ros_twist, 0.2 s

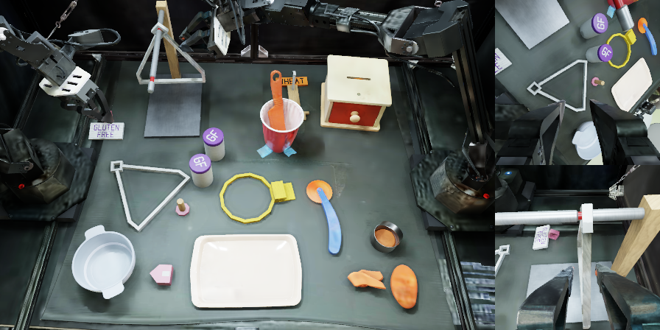R 273 160 203, 0 91 -42, 100 0 1, 22. L 44 291 208, -4 -48 -88, -50 -75 44, 29. Camera -427 -3 812, 52 1 -85, 3 -100 0

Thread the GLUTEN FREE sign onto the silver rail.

right_twist: {linear: {x: 0.001, y: -0.006, z: 0.006}, angular: {x: 0.00, y: 0.00, z: 0.00}}
right_gripper: {position: 0.022}
left_twist: {linear: {x: 0.068, y: 0.035, z: -0.054}, angular: {x: 0.22, y: -0.09, z: 0.31}}
left_gripper: {position: 0.028}
